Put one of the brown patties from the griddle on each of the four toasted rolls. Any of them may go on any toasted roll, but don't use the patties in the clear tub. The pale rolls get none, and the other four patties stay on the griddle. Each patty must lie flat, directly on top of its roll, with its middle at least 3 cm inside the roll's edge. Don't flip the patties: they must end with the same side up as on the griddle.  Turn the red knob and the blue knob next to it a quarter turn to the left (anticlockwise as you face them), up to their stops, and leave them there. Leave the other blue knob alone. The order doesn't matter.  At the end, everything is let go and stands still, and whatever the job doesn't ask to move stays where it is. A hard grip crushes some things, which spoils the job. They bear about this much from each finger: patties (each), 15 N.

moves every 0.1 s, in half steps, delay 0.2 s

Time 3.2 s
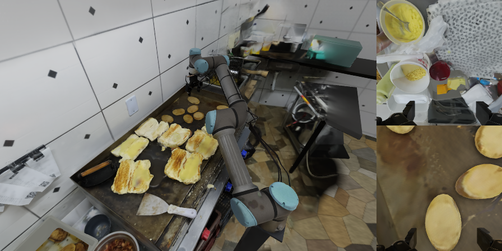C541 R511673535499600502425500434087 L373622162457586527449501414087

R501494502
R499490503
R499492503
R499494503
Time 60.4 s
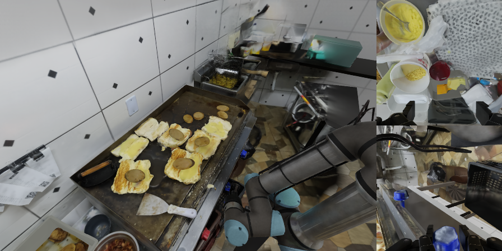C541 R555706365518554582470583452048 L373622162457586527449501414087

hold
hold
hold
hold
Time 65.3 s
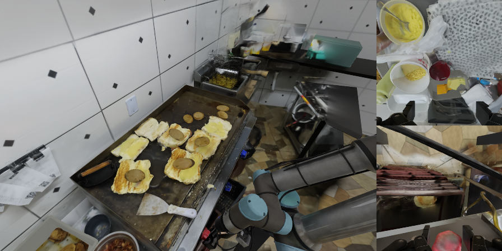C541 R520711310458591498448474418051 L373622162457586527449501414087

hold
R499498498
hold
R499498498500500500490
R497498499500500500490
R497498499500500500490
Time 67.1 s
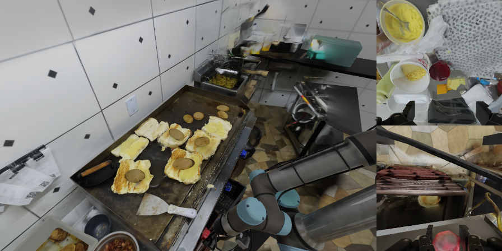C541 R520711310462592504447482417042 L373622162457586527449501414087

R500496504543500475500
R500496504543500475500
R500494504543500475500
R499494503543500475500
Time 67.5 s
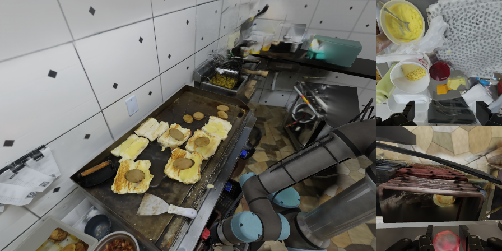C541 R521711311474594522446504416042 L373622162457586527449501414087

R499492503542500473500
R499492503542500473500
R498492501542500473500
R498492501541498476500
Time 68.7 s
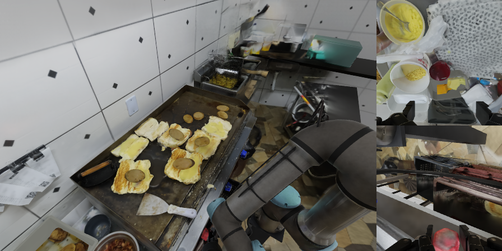C541 R522709312503574567458562434042 L373622162457586527449501414087

R497492499541500476500
R497492499540498474500
R497492499540498474500
R497494499542500473500
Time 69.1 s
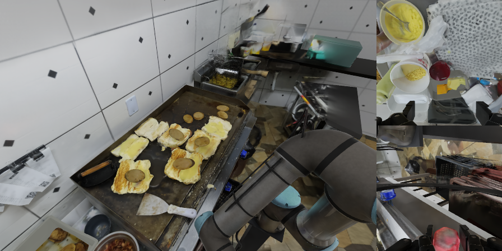C541 R522708313510560579466577446042 L373622162457586527449501414087

R497494499542500473500
R497496499537500476500
R497496499530500480500
R499498498522500486500
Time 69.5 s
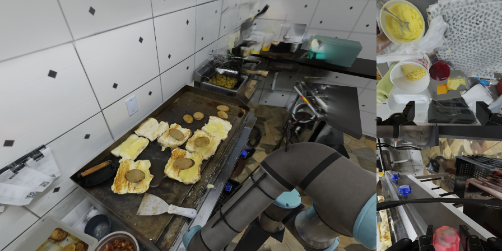C541 R522708313516544589475589461042 L373622162457586527449501414087

R499498498513500491500
R500500500507500496500
hold
R500500500
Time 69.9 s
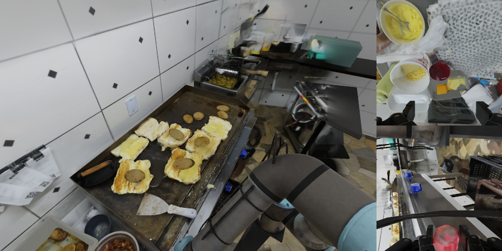C541 R522707313518533593481594470042 L373622162457586527449501414087

hold
hold
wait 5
R500500500500500500540
R500500500500500500540
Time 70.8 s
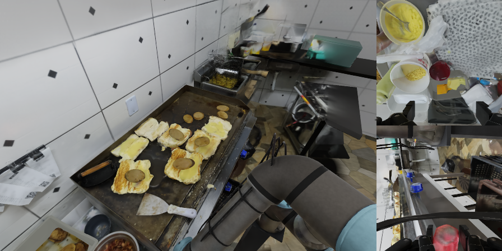C541 R522707313518532593482594471042 L373622162457586527449501414087

R500500500500500500540
R500500500500500500540
R500500500500500500530
R500500500500500500516
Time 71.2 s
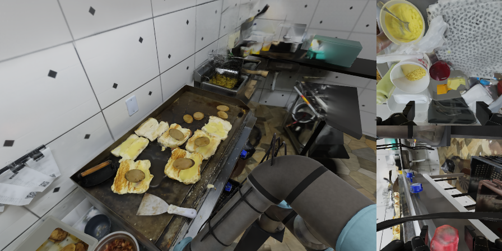C541 R522707312519532593482594471064 L373622162457586527449501414087

R500500500500500500505
R500500500500500500505
hold
hold
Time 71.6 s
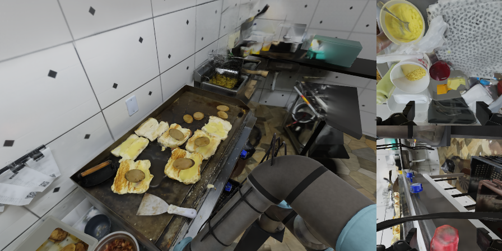C541 R522707312519532593482594471087 L373622162457586527449501414087

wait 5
R497496492
R496494483
R491484460
R488476441
R487458428
R486440419
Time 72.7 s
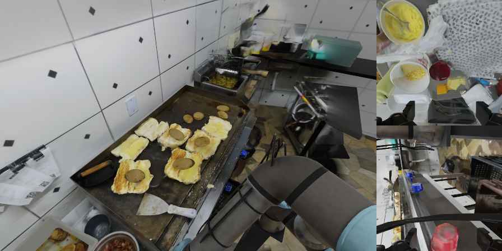C541 R521706311519532593482594471087 L373622162457586527449501414087

R486430423
R488424429
R490436444
R495448458
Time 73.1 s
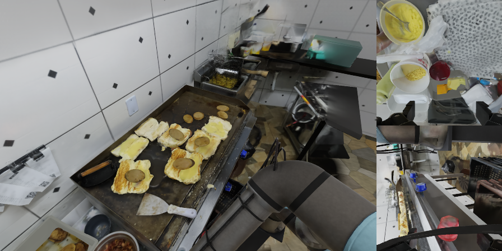C541 R519700302519532593482594471087 L373622162457586527449501414087

R497464473
R499478484
R499488491
R501494494
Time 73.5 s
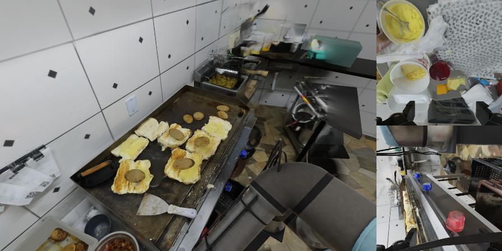C541 R518693296519532593482594471087 L373622162457586527449501414087

R501496497
hold
hold
hold
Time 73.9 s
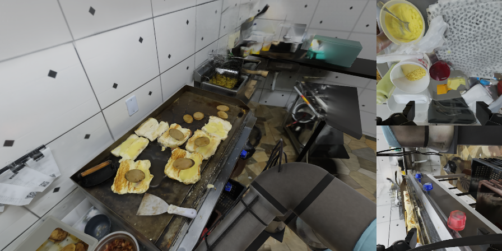C541 R518692295519532593482594471087 L373622162457586527449501414087

hold
hold
hold
hold
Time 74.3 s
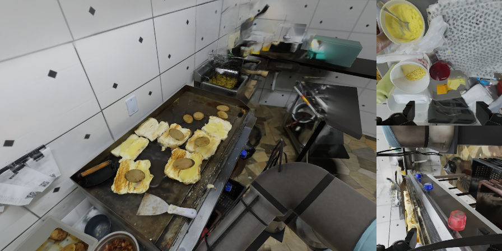C541 R518692295519532593482594471087 L373622162457586527449501414087

hold
hold
hold
hold
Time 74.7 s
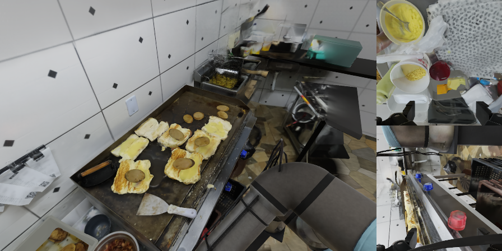C541 R518692295519532593482594471087 L373622162457586527449501414087

hold
hold
hold
hold
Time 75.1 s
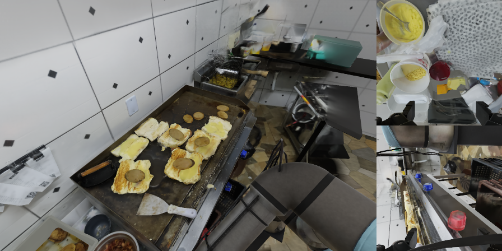C541 R518692295519532593482594471087 L373622162457586527449501414087

done
